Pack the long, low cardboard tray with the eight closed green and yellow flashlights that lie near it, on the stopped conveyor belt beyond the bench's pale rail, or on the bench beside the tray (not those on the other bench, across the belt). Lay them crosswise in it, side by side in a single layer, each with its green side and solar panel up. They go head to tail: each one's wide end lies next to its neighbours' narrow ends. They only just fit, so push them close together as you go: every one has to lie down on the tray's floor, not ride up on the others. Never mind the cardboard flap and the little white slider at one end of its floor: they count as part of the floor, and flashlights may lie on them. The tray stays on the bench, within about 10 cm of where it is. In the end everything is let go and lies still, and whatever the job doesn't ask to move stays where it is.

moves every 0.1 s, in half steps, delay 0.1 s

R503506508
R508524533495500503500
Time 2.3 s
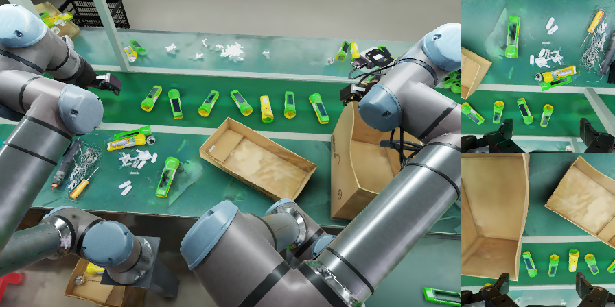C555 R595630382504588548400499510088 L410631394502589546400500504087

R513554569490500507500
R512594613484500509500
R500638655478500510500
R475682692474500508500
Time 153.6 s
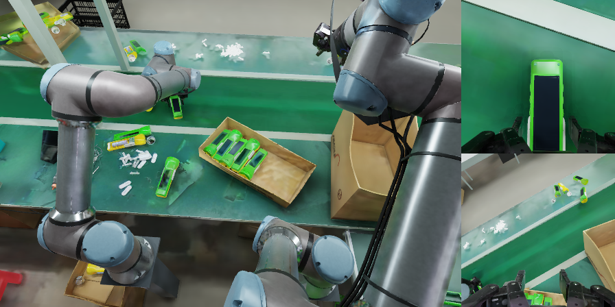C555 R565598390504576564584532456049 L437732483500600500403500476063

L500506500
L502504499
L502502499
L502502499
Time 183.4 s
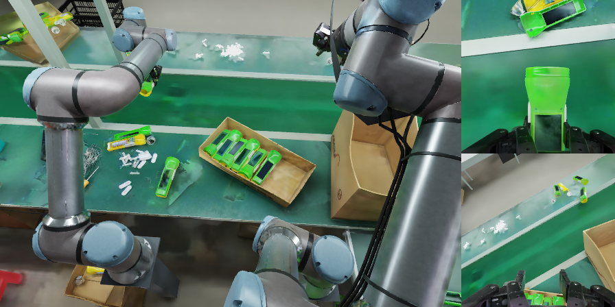C555 R565598390504576564584532456049 L412705489498600491402500520040

L764488439500514507490
L724488445499512506490
L769488418498514508490
L699490433499512506490
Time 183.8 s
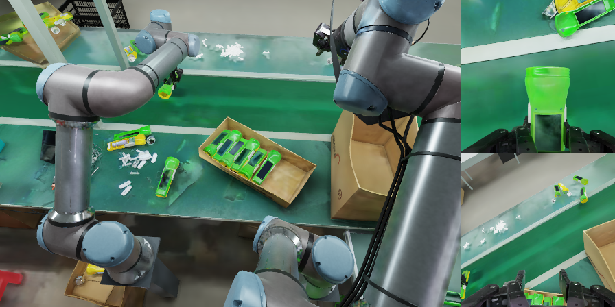C555 R565598390504576564584532456049 L438705484495599490403498525040

L753488398500516507490
L692490416499512506490
L750488373501516509490
L693490396502512506490
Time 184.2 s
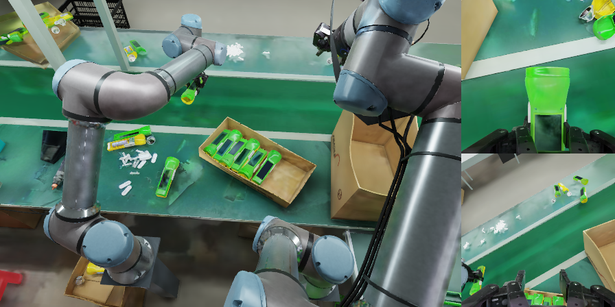C555 R565598390504576564584532456049 L465704475492599490405496531040

L745490345501516509490
L688492375502514506490
L732490322503518508490
L677492358503514508490
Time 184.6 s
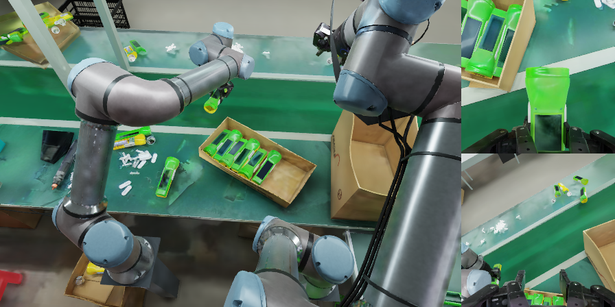C555 R565598390504576564584532456049 L492703459488599491407492536040

L713490304506518508490
L659492344505514507490
L686492291506516508490
L638492337505512507490
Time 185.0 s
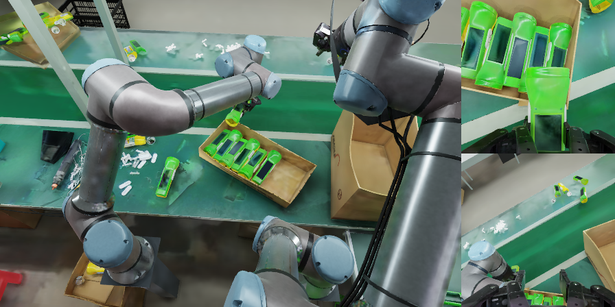C555 R565598390504576564584532456049 L515703439485599494410489542040

L658494289506516508490
L616494337506512505490
L628494295506516505490
L626494267509518506490
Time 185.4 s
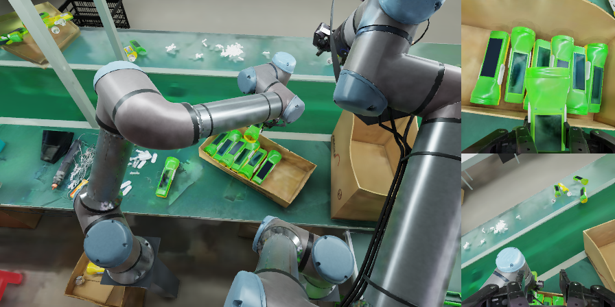C555 R565598390504576564584532456049 L533702417481598497413485547040

L598494308506514505490
L590496297508516504490
L576496307508514504490
L561496321507514503490
